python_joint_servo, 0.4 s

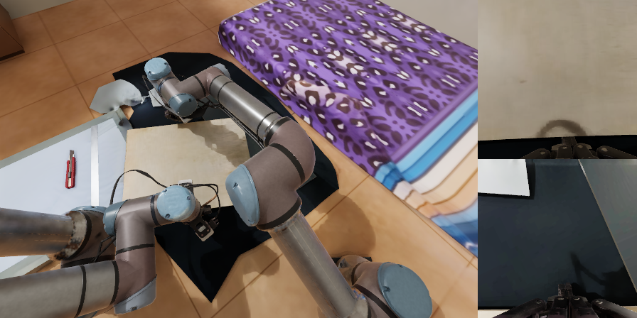R joints 127 -26 35 -103 -94 -151, 632 245 28, 8 -2 -100, 15 -99 3, 1. L joints 13 -102 150 -137 -84 -266, 216 159 25, 9 5 -99, 16 -99 -4, 0. Camera 84 9 758, 44 -2 -90, -1 -100 1
right.servo_j([2.223, -0.452, 0.616, -1.798, -1.645, -2.633])
right.gripper.move(0.001)
left.servo_j([0.223, -1.775, 2.615, -2.385, -1.461, -4.637])
left.gripper.move(0.000)

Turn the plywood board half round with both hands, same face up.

right.servo_j([2.224, -0.451, 0.620, -1.804, -1.645, -2.634])
right.gripper.move(0.000)
left.servo_j([0.223, -1.770, 2.618, -2.394, -1.455, -4.639])
